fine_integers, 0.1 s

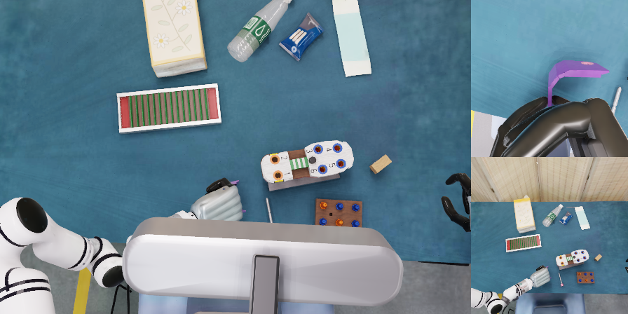R 329 -410 207, 39 64 -66, 88 -4 48, 24, tips -22 102 112, -42 123 137, -43 79 92, -54 79 74, -68 84 61. L 308 43 59, -3 1 -100, 27 -96 -1, 3, tips 25 101 108, 52 108 130, 49 78 87, 63 78 74, 72 83 55. Camera 209 1 1117, 19 1 -98, 3 -100 0
32907,-40997,20677,-17937,-20707,-12273,2437,-2200,10246,11207,-4161,12262,13742,-4270,7926,9241,-5426,7892,7415,-6840,8421,6139,30796,4297,5939,-31014,-4237,374,302,2544,10094,10818,5184,10774,13009,4944,7803,8664,6327,7821,7391,7219,8349,5465

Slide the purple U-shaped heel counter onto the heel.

32900,-41003,20685,-17933,-20707,-12279,2995,-2198,10249,11200,-4160,12241,13736,-4270,7926,9240,-5424,7891,7412,-6840,8421,6139,34002,5296,6765,-31026,-4247,-26,0,2571,10069,10872,5189,10804,13023,4944,7803,8664,6316,7817,7375,7219,8349,5465
